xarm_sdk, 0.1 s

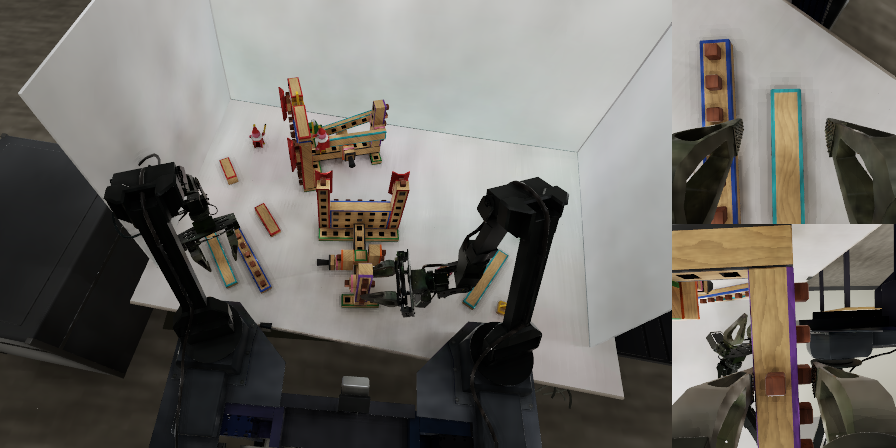R 144 -21 129, -7 96 -26, -100 -6 4, 43. L 205 342 71, -44 -26 -86, -51 86 0, 61. Camera -197 31 996, 50 3 -87, 7 -100 1
right.set_servo_cartesian([143.5, -20.7, 128.8, 170.2, 74.7, -96.1])
right.set_gripper_position(538)
left.set_servo_cartesian([204.9, 341.7, 71.2, 179.8, -30.4, -149.0])
left.set_gripper_position(763)

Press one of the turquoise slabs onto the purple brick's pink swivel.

right.set_servo_cartesian([139.9, -23.2, 125.7, 165.9, 73.8, -100.9])
right.set_gripper_position(0)
left.set_servo_cartesian([201.8, 343.5, 63.2, 179.4, -30.4, -147.4])
left.set_gripper_position(766)
